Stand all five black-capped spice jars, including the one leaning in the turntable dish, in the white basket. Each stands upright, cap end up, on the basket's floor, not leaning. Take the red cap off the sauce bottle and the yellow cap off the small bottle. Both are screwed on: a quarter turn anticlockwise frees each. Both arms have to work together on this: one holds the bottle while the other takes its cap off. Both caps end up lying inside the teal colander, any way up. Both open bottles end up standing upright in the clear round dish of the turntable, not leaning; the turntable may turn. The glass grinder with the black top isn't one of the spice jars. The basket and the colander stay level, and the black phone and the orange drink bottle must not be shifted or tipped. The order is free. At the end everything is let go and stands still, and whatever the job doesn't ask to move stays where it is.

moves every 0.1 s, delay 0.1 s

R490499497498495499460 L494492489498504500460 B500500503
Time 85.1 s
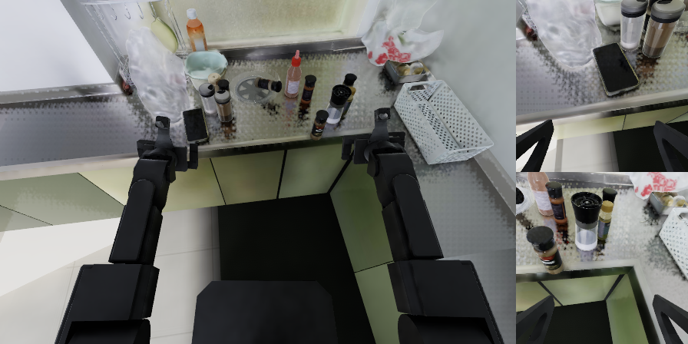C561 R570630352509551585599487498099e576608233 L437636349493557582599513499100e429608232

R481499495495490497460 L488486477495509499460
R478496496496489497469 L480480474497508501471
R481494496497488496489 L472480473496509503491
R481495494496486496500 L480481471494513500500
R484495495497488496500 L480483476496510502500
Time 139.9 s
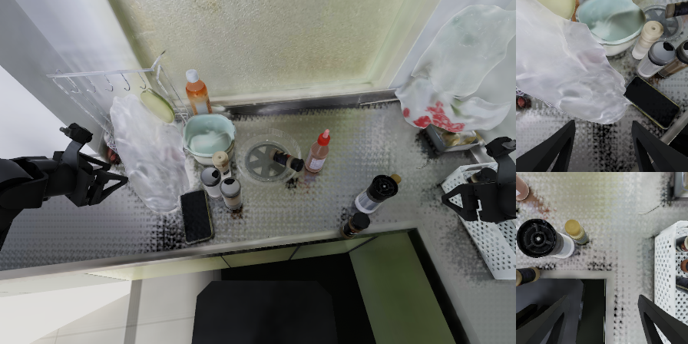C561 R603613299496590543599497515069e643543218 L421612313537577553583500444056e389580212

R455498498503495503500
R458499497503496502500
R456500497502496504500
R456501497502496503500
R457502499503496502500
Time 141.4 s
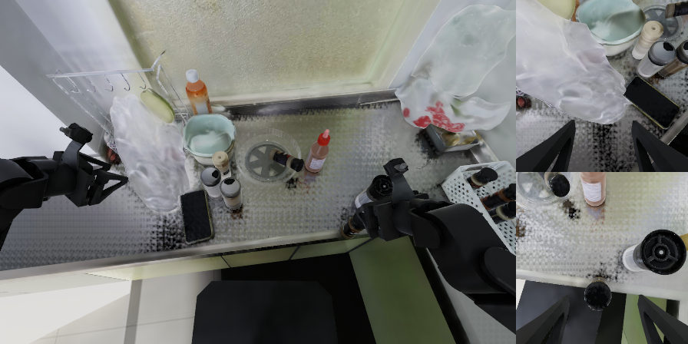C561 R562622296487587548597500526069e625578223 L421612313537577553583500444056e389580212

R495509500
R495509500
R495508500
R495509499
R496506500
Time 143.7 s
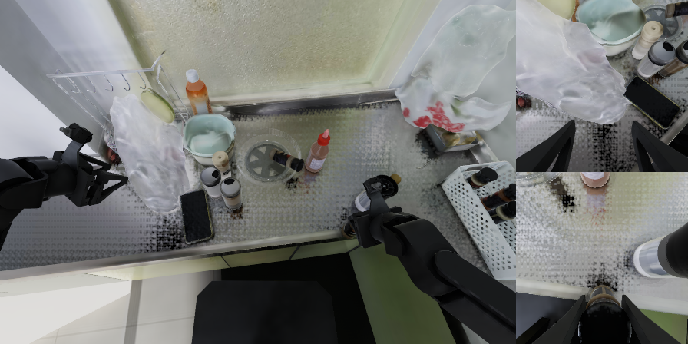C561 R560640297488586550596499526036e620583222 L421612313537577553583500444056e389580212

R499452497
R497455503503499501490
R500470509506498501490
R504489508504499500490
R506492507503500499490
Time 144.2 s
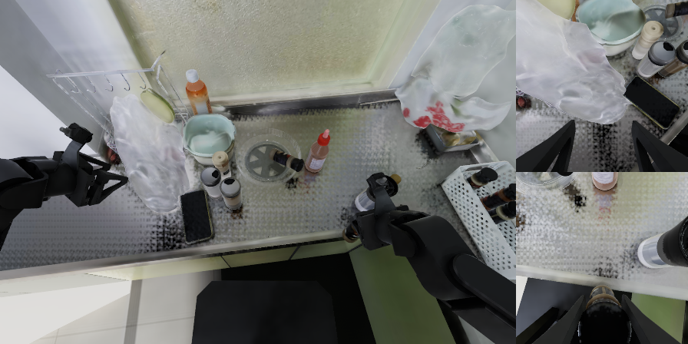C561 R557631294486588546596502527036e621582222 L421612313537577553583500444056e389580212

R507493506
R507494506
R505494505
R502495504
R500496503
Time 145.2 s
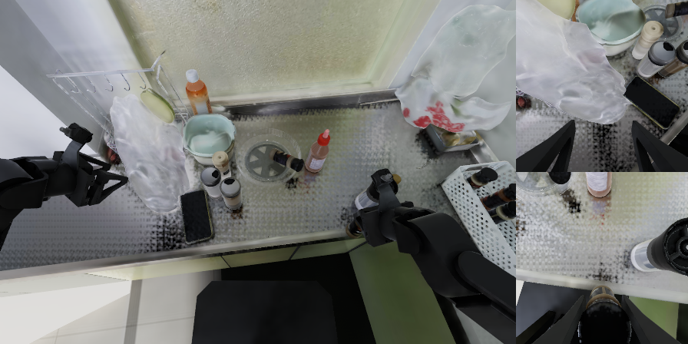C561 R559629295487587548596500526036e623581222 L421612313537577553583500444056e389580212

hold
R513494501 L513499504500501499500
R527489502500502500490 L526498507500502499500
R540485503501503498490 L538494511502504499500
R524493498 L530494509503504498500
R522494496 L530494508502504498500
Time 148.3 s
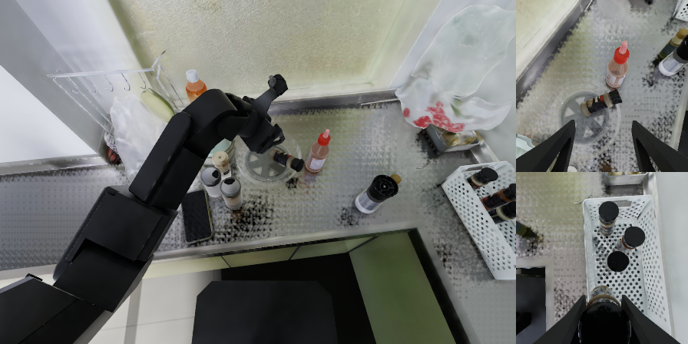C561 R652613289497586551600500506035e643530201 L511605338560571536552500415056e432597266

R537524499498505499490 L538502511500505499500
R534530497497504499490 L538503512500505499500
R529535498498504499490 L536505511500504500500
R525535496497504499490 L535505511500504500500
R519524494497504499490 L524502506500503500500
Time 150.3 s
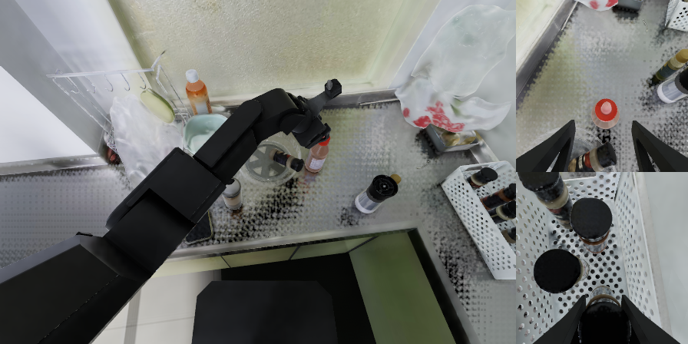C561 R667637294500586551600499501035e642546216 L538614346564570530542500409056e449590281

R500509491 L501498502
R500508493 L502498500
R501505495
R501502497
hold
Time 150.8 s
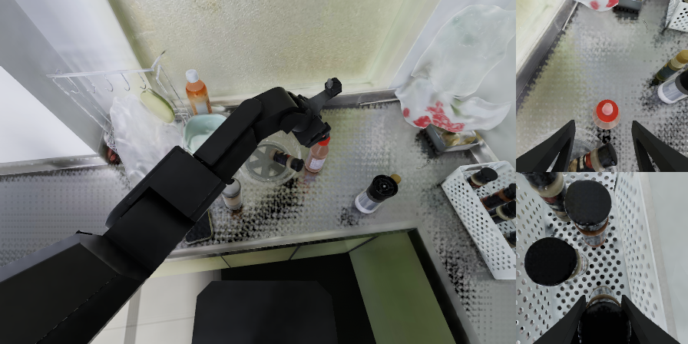C561 R668639292501587550600499500035e642547216 L539614346564570530542500409056e449590282

hold
L508510501
L514521502
L516531504
L515533505
L509526506
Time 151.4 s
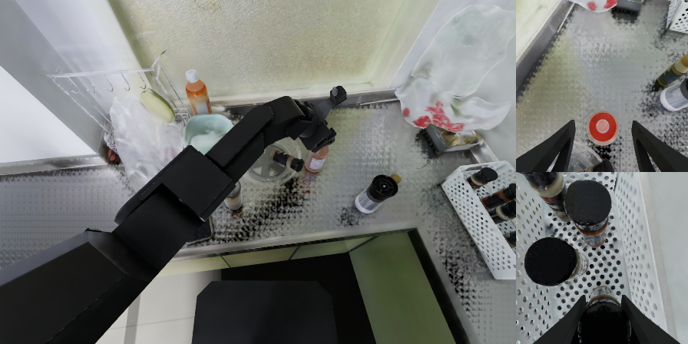C561 R668639292501587550600499500035e642547216 L544621348566569531542500409056e453589283

L505519503
L501510502499500502460
L500505501500500501460e499495505
L500500501501500500460e498496504
L498501500501501501472
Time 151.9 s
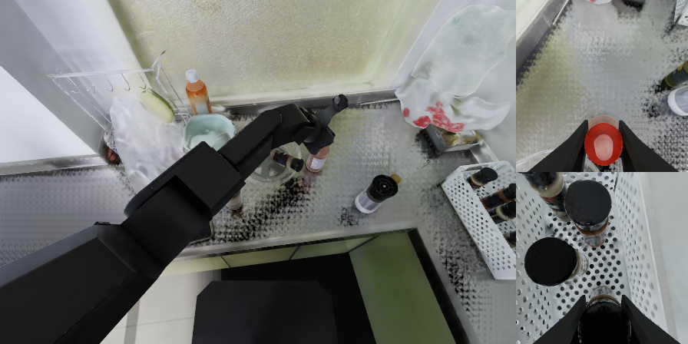C561 R668639292501587550600499500035e642547216 L548627349565570530542499409030e456587285

L497500501500500501472
L496499502500499501472
L497475502
L498451501
L501456503503500497490
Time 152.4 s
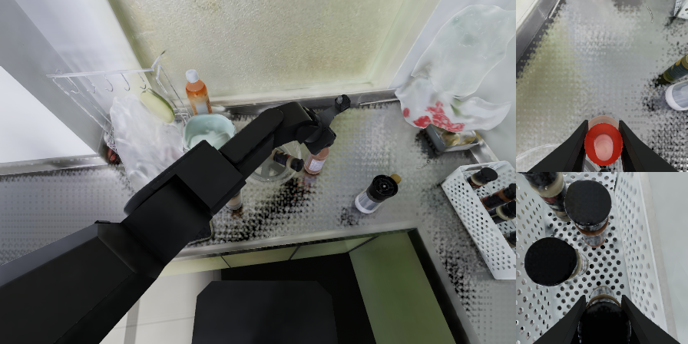C561 R668639292501587550600499500035e642547216 L547627348562573528542499409030e456587285

L502472505504501496490
L497495502
L496501501
L495501502
L495501501
L496500501
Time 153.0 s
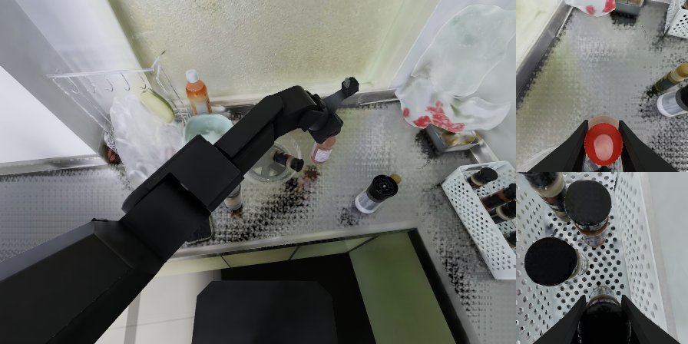C561 R668639292501587550600499500035e642547216 L548616348564571529542500409030e456586286

hold
hold
hold
R499500500500500500523
R500500500500500500523
R500500500500500500522
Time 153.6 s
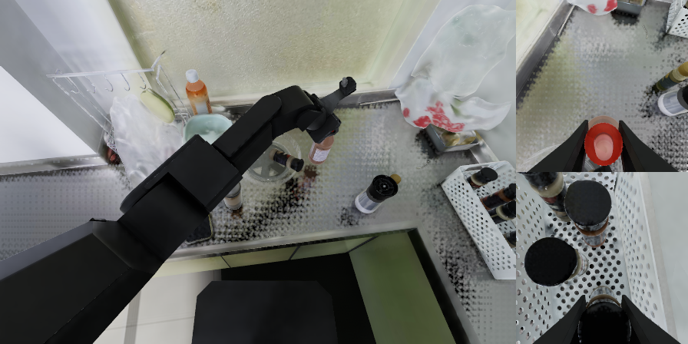C561 R668639292501587550600499500036e642547216 L547616349564571530542499409030e455586286

R500500500500500500505
hold
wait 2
R498477500 L497483497500506500490
R497454501 L493465494500513500490
R477450509501492499514 L482456496504516500490
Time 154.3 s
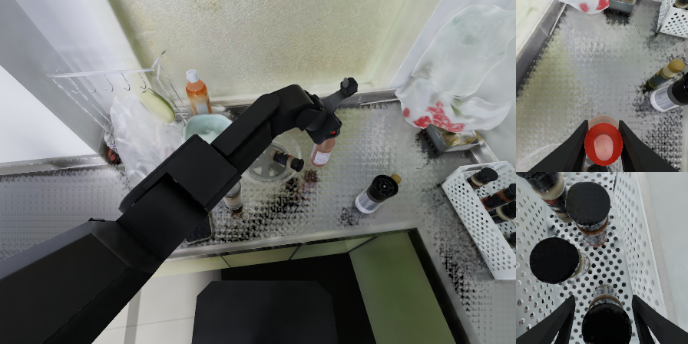C561 R667636290500587550600502497057e642545214 L547614345566571523536496407030e454586286

R461454523505487499514 L474457495505516499490
R448475521505488503508 L471476489503515500490
R451489513503490503500 L472489488502513501490
R460492512502492502500 L474493489501510502490
R460495510502492502500 L475495488502511501490
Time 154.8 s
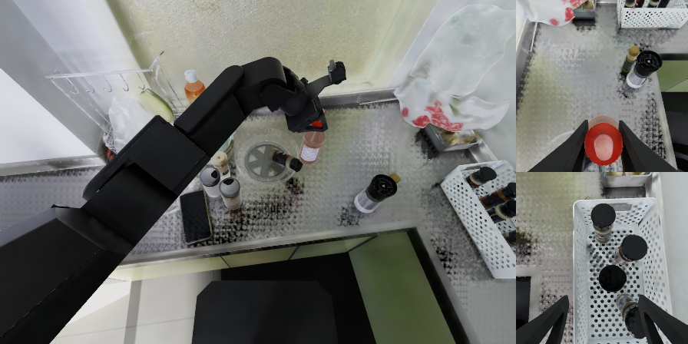C561 R652621297493584554599501511070e645533212 L535601339571570505509497400030e442581290

R460496511503492502500e498510496 L475498486502513500490
R461497510502493502500e497513497 L474501489502511501490
R459498511503494503500 L474504489502511502490
R457498511503492503500 L475504486501512501490
R459498511503493503500 L476505488501511501490
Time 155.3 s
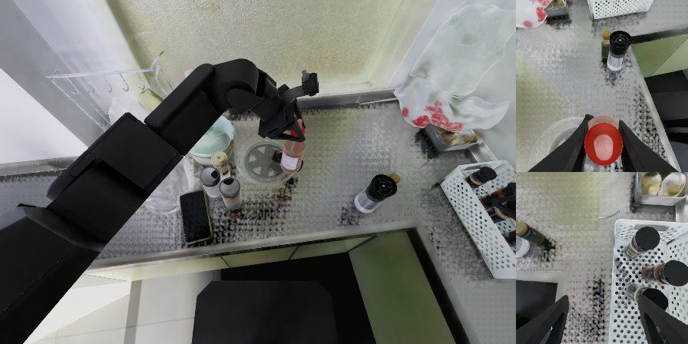C561 R636619302486582555597502522070e644537211 L523601330571569490487499401030e431578289

R460499511502493502500 L475507489501511502490
R458500511502493502500 L474509488500512502490
R459499511503493503500 L475509490500510502490
R459499510503493503500 L473511491500508502490
R460500510503493502500 L472511488499508501490
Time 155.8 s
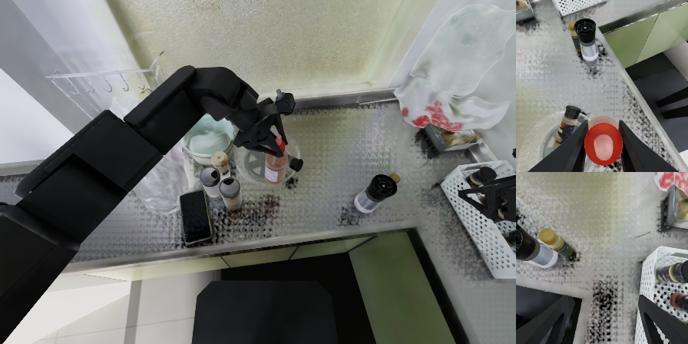C561 R619619307478580556594502533070e643543214 L511604322568570476466502406030e423575289

R460499511503493503500 L473511488499507502490e481490498
R459500510502493503500 L483510493499503502490e487490500
R459500511503492502500 L491508500501501504490
R459500511503493503500 L499499503
R460501510503493503500 L500498504
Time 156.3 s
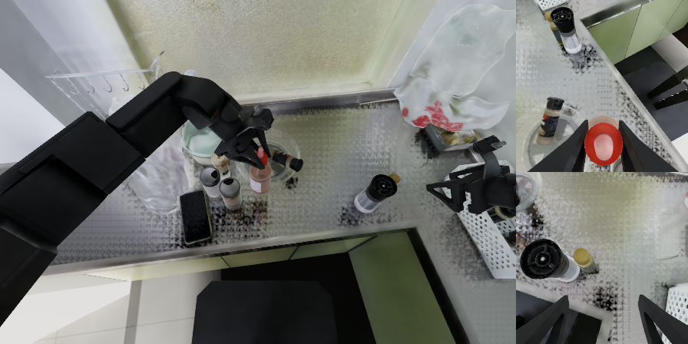C561 R602620313471577557590503543070e640553218 L503607317565570470459500409030e417572287

R460501511503493502500 L500500502
R461500510502493502500 L500500503
R459500511503493503500 L500500502e496488507
R459502511503493502500e485527512 Le495487507
R460502510502493503500 L495501501
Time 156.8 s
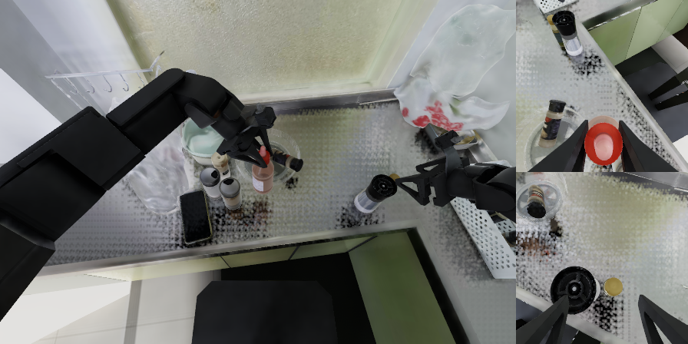C561 R587621317464575556586502551070e636562223 L504607318566569470458500409030e417571289

R459502509503493503500
R463503510503493501500 L502498499
R463504509502494503500 L502499498
R462506510502494503500 Le496490505
R464509510502493501500 Le495488505
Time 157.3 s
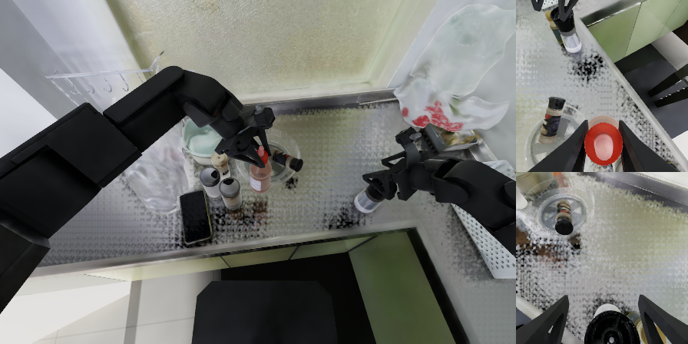C561 R567622322455570555578502562070e628574230 L504607318565570470458500409030e416569290

R466509511501494501500 L496502502
R466510510501494502500 L500499502
R466512511502494501500 L502498502
R467513510501495501500 L502498502
R466513510501494502500 L501498501e497488506
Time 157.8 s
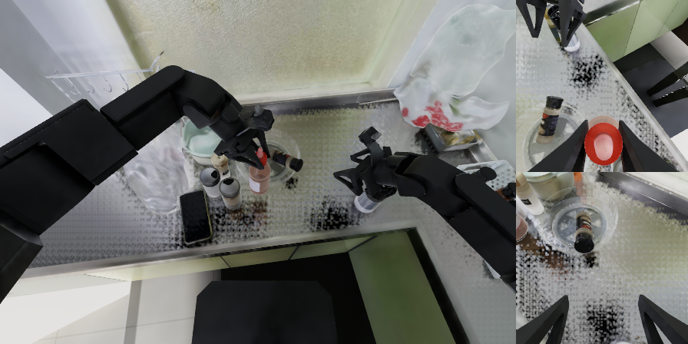C561 R551626327448568552571500571070e620582238 L503608318564571470458500409030e415566291

R468514511502494502500 Le496488506
R472515511501495501500 L496502499
R482512506499497500500 L499502498
R487511507 L501502498
R489511508 L501501498
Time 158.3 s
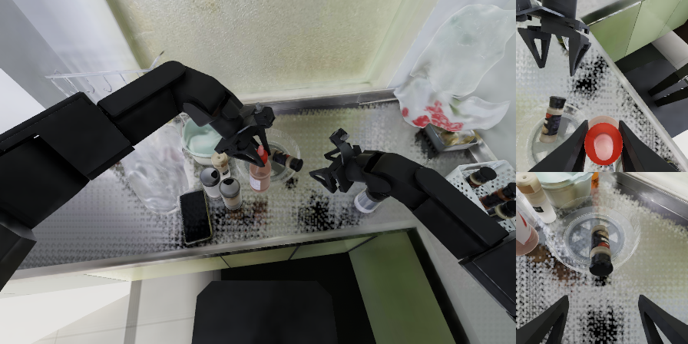C561 R538631330442565549565500576070e612587246 L503607318564571470458500409030e414564292

R487512508 Le497491504
R487510506500499501500 Le497489504
R492508505 L497499501
R494507505 L500496503
R493506504 L501497502
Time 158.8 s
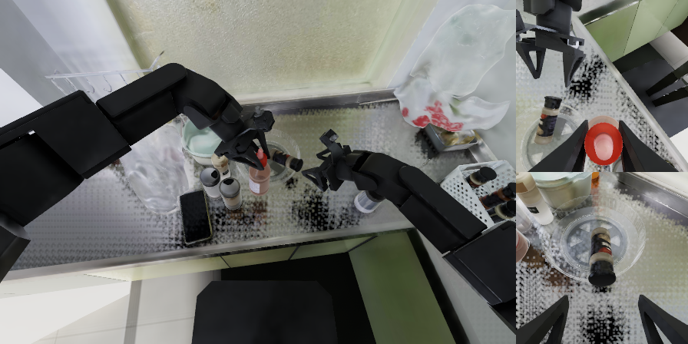C561 R534635333442565549565500576070e608589249 L503608317563571469457499410030e414562293

R491506504 L501498502
R491506504 Le498490505
R493505504 Le498490505
R496503503 L497501499
R497502501 L499502498
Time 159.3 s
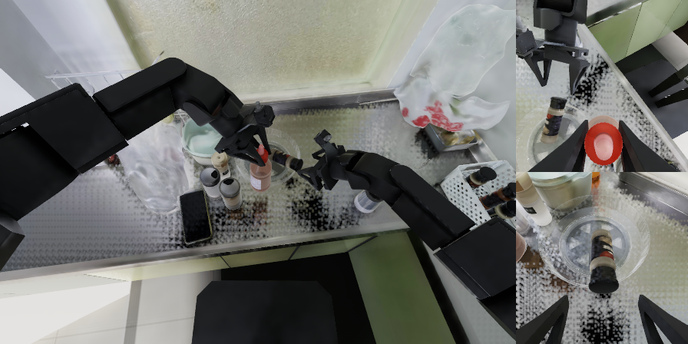C561 R532637335442565549565500576070e606590251 L503607319564571471458501409030e413559294

R498501501 L501501498
R497501501 L501502498
R497501501 L500502498
R497501501
R498501500
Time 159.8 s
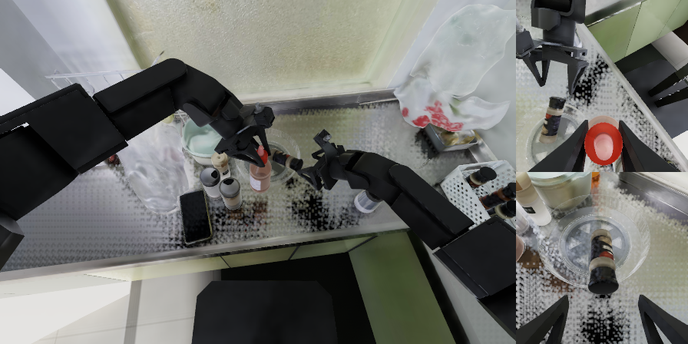C561 R531638335442565549564500576070e605591251 L503607318564571470458500409030e413559294

hold
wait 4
R496507504500498500500
R493515509500497500500
R488521513
R486523514
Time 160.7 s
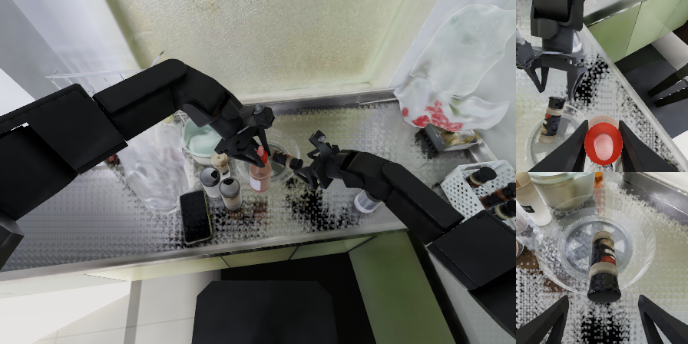C561 R529641337440564548562499578070e603591254 L503607318564571470458500409030e413559294

R487518509
R493512506
R500506502499500499460
R502502501500500499460
R501499500500500500460
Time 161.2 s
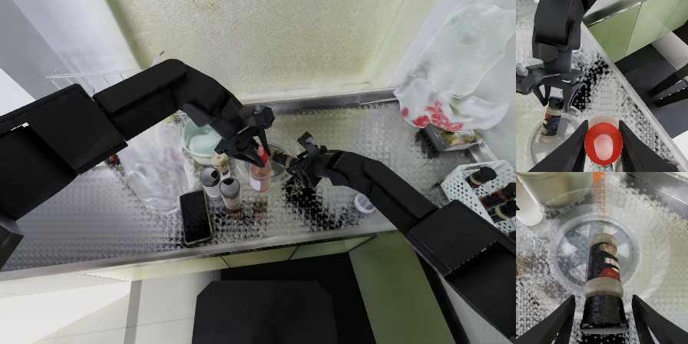C561 R524647341440565547562500578057e597592259 L503607318564571470458500409030e413559294

R501499500500500500464
R501499500500500500464
R501499500500500500464
R501474500
R501450500
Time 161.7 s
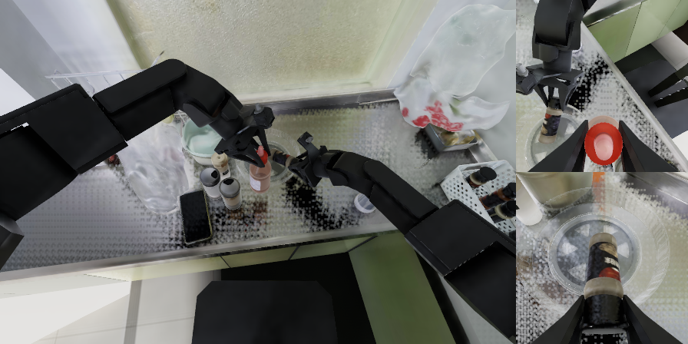C561 R524647341441565547562500578037e597592259 L503607318564571470458500409030e413559294

R497454502504499502490
R503473505505500502490
R505494502
R507498501
R507499501
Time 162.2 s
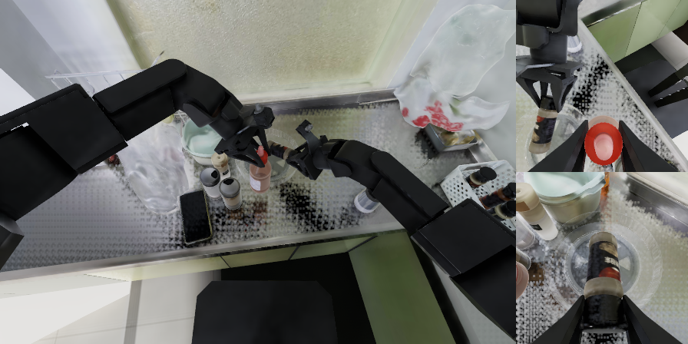C561 R522636340439565545560501580037e599592259 L503607318564571470458500409030e413559294

R507498502
R506498502
R503498501
hold
hold
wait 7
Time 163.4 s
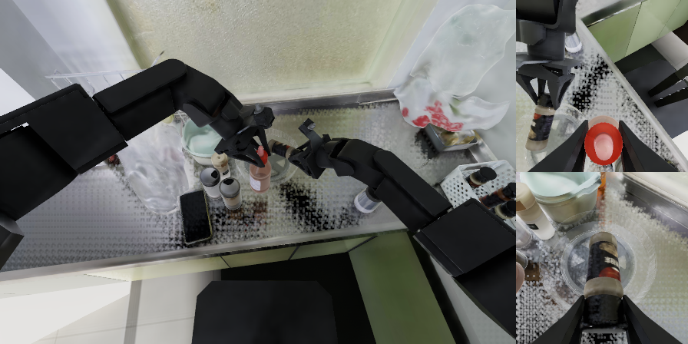C561 R523635341440565546561500579037e601591258 L503607318564571470458500409030e413559294

R518486492495505499490
R536472485490510498490
R548463482491511498490
R547463482491511498490
R537469484493509498490
R529475486494507499490
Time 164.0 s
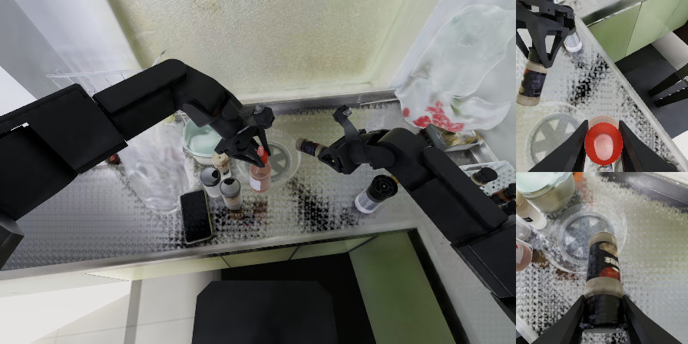C561 R543623334451576543575511565037e610587249 L503607318564571470458500409030e413559294

R526480487493506500490
R518487492496504499490
R522488492496505498490
R525487488494506499490
R532485487494507498490
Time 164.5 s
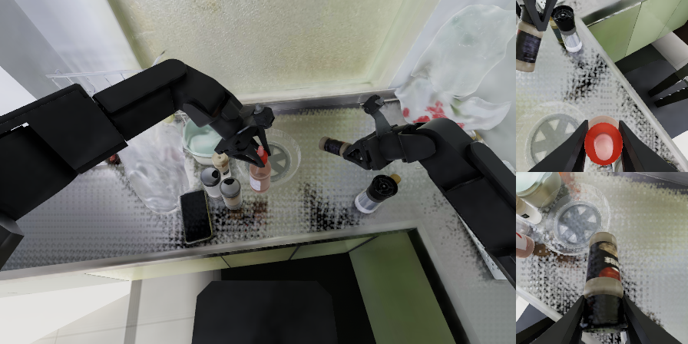C561 R554616330456581539581517556037e617584244 L503607318564571470458500409030e413559294

R523489492496505498490
R521490492496505499490
R525491488493506500490
R535489487492507497490
R524492493496505497490
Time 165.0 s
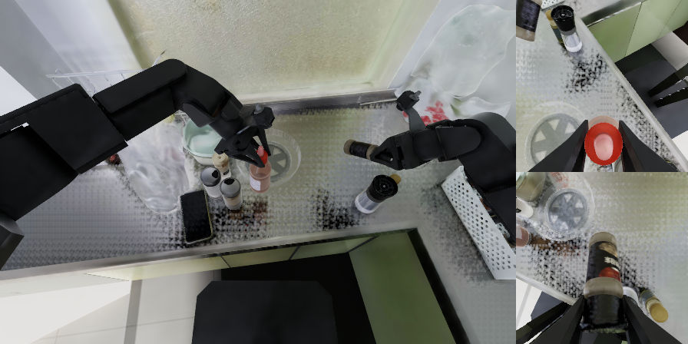C561 R569610323463587533588521543037e624577239 L503607318564571470458500409030e413559294

R520493493496504499490e518476496
R525495488493506500490e522470494
R540494485492507495490
R537495486492507497490
R533496486492507498490
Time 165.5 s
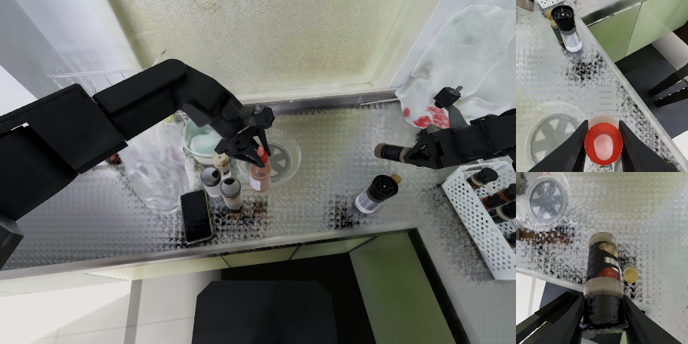C561 R583605319468591528592523530037e634565235 L503607318564571470458500409030e413559294

R536497486492508497490e519464492
R539498487492509497490e520458492
R543501484490508495490
R536505484490508498490
R538505485491509498490
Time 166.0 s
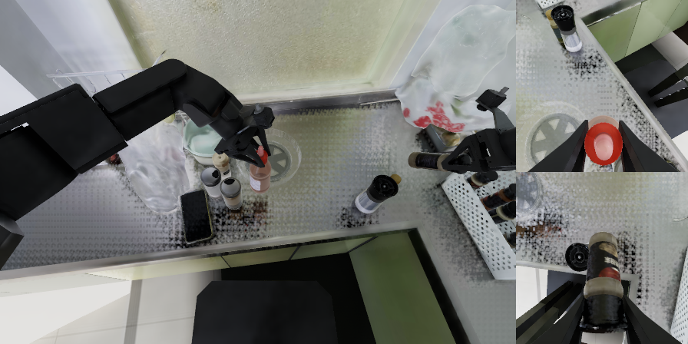C561 R599603312474595519596523516037e641549230 L503607318564571470458500409030e413559294

R541502486491509497490e511464494
R543501486491509496490e511460497
R545504483490509495490
R539508481490510498490
R538508482491509498490
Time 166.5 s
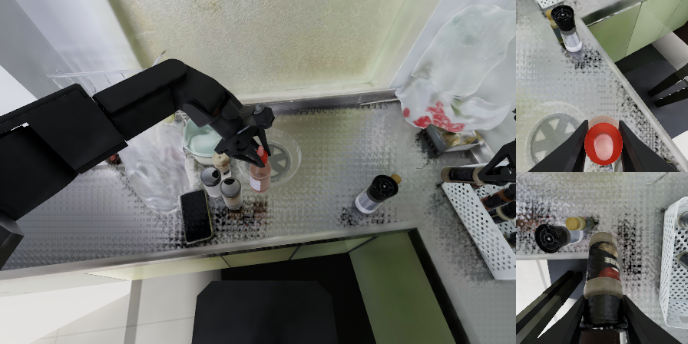C561 R613602305478597509597522502037e645537227 L503607318564571470458500409030e413559294

R541503484492509497490e504469500
R543503482491510496490e503466502
R544504480490509495490
R539508477490509497490
R538510476490510497490
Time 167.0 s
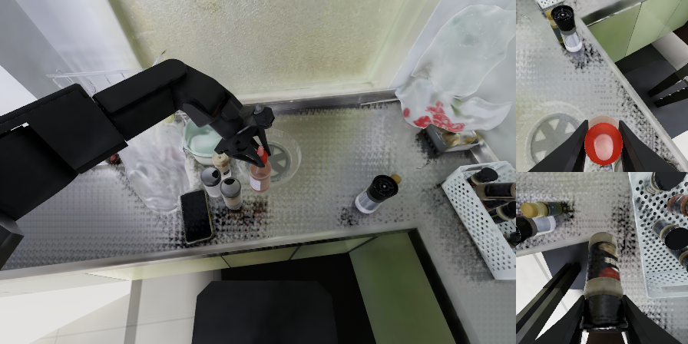C561 R631604296481598498597519484037e647523226 L503607318564571470458500409030e413559294

R540507477490509496490
R539507480492509497490
R538511479492510497490
R538513478491510496490
R533520479491510497490
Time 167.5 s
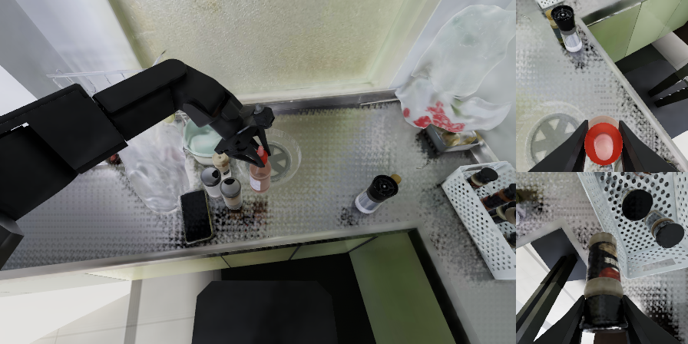C561 R644608287482598487595513471037e647517228 L503607318564571470458500409030e413559294

R529529479491510498490
R521535482492511500490
R515538485492510499490e497535505
R512538491493509499490e496532510
R510536492493508499490
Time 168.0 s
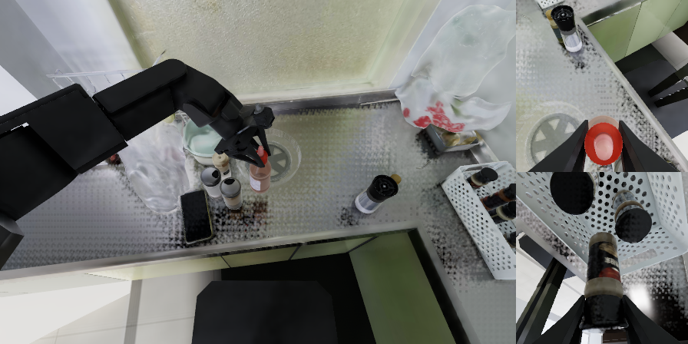C561 R656619279484595475590503457037e646530227 L503607318564571470458500409030e413559294

R506527493495507500490
R503523494497504500490
R504520496
R504520497e497508510
R500521496e498506511
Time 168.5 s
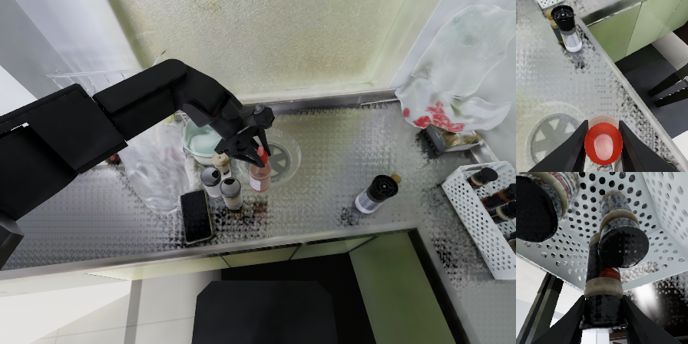C561 R658630278484594472587500451037e644539230 L503607318564571470458500409030e413559294

R501516495
R502513496
R501513496
R500513496
R501513496
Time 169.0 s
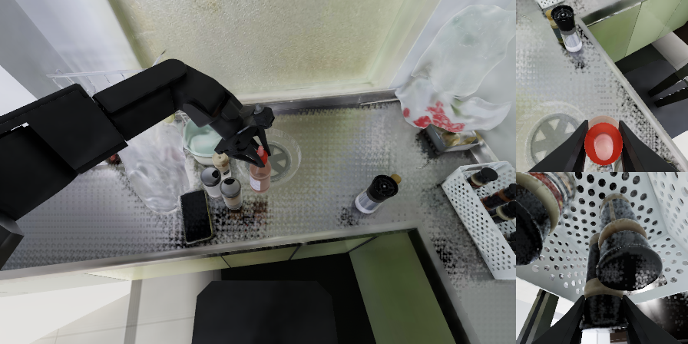C561 R658635278483594471587501450036e644541233 L503607318564571470458500409030e413559294

R501512497e498503509
R501509497e499501508
R502504496
R503503497
R503503497
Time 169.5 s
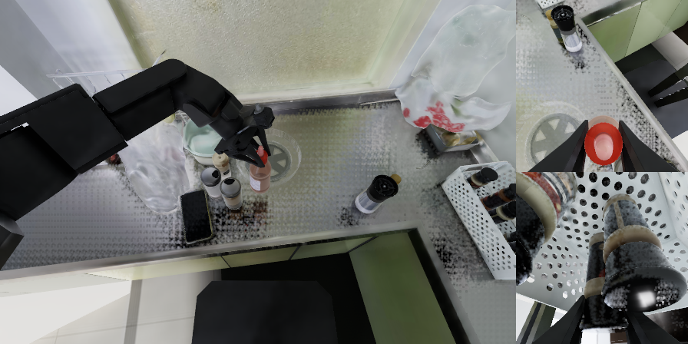C561 R657638277482594471587501451036e643542235 L503607318564571470458500409030e413559294

R503503498
R503501498
hold
hold
hold
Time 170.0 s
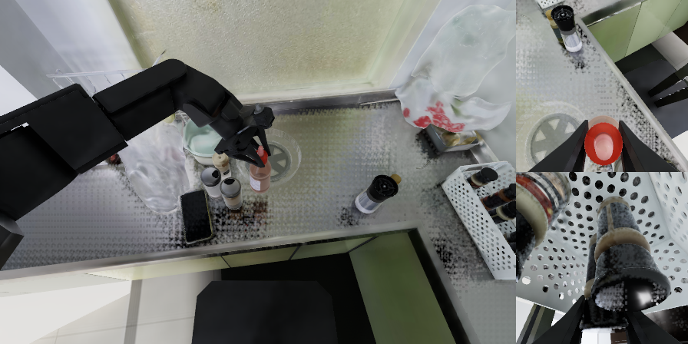C561 R658638277483594471587500450036e643542235 L503607318564571470458500409030e413559294

hold
hold
hold
R500501500500500500522
R499500500500500500522
R499500500500500500521
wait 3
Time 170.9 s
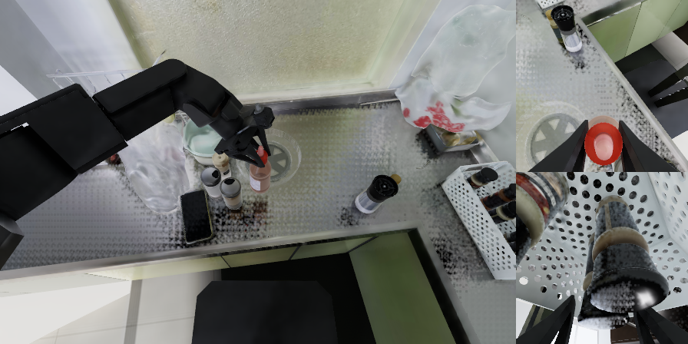C561 R659638277483594471586500450057e643542235 L503607318564571470458500409030e413559294

hold
R499485500501498501500 L503502506500502500490
R498470500502498502500 L507505513500503500490
R499459501502497501500 L511506520499503500490
R498457507506493502500 L518503526
R485463512510489507500 L519504529e530490519
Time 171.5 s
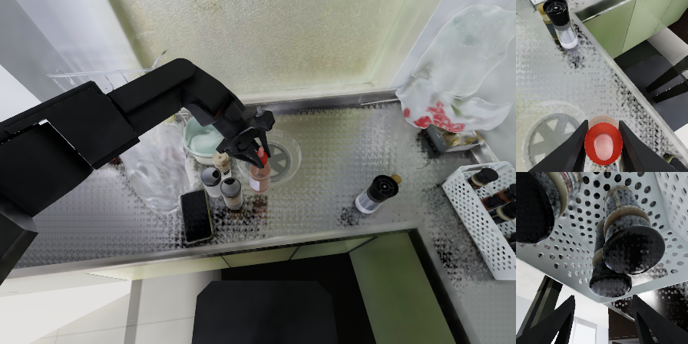C561 R657629277481594472588504453057e645535233 L504611321562571466453499412030e418560296

R483478507507490506500 L514502522e520485516
R481481509507491505528 L504500512
R475480513509490507528 L503499504
R480482511507491505517 L503499502
R480483512508491505500 L504499502e503486508
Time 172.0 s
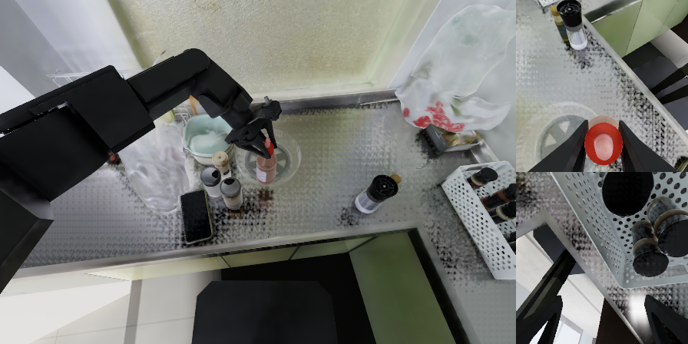C561 R647620282473595482593520469083e646525231 L507612327563570467454500411030e424557301

R473485515510489507500 L504498502e503483509
R478487511507491505500 L499497503
R477488513507492506500 L502495503
R473488516509490508500 L502498502
R477489515508492506500 L501499501e501487506
